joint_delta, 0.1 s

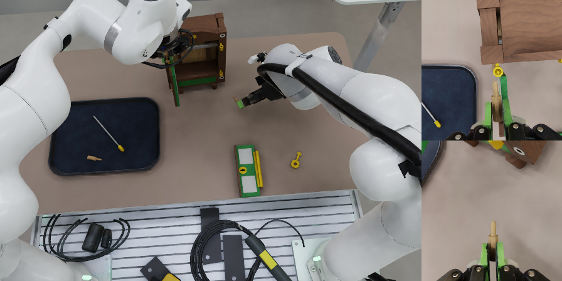R joints 26 -1 -10 -139 64 139 -66, 480 -163 62, 10 65 -75, 57 -66 -49, 10. L joints -28 3 -11 -100 12 113 -46, 519 52 276, 26 1 -97, 7 -100 1, 10. Camera -163 -29 1156, 43 -2 -90, -8 -100 -1

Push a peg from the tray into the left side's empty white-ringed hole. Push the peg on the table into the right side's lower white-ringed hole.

R508525507524555508559490 L500500500500500500500490
